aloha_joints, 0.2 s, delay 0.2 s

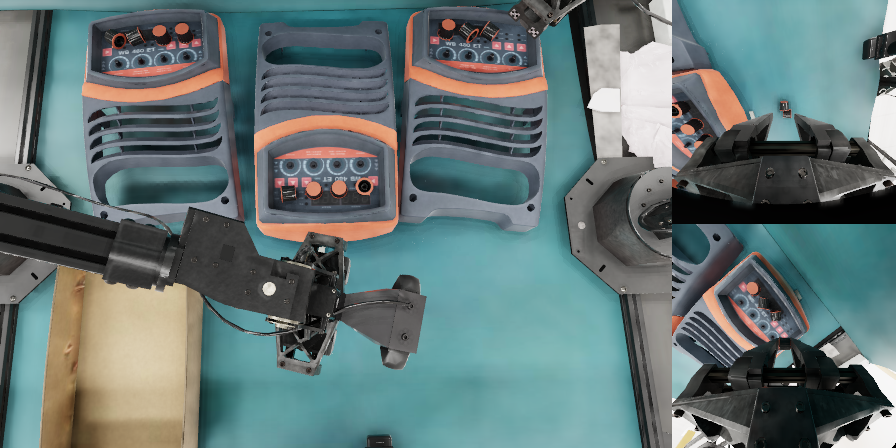R joints -58 -9 30 1 61 -14, 265 -289 140, 11 9 -99, 73 -69 1, 18. L joints -14 24 -3 0 62 0, -113 -2 80, -3 -12 -99, -97 23 0, 34. Camera -128 -12 675, 20 -2 -98, -2 -100 1
[-0.243, 0.421, -0.059, -0.001, 1.086, -0.008, 0.54, -1.005, -0.156, 0.523, 0.020, 1.062, -0.242, 0.29]

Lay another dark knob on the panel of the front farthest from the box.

[-0.255, 0.430, -0.040, 0.006, 1.052, -0.025, 0.55, -1.016, -0.123, 0.532, 0.033, 1.016, -0.262, 0.06]
